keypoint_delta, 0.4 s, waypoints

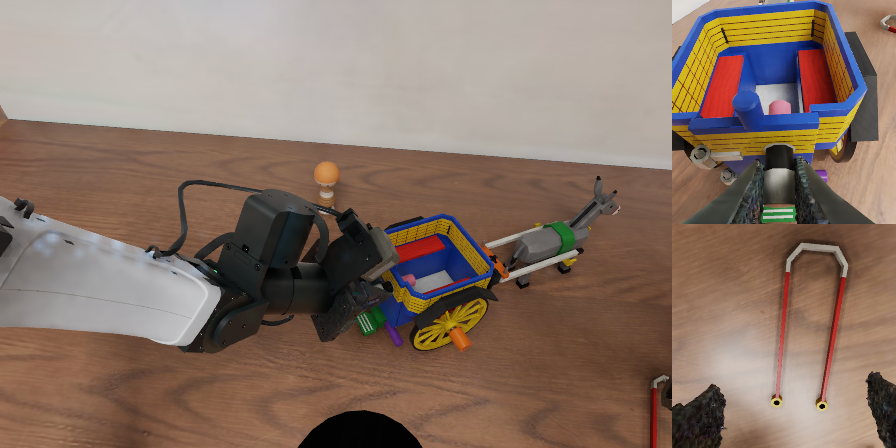R 413 462 186, 6 98 18, 95 0 -32, 79. L 62 456 333, 79 50 36, 37 9 -93, 15. Camera 567, 2 71 70, 100 -3 0

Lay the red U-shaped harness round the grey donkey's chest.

R484533438515498525511498492 L500500500498499506503500494
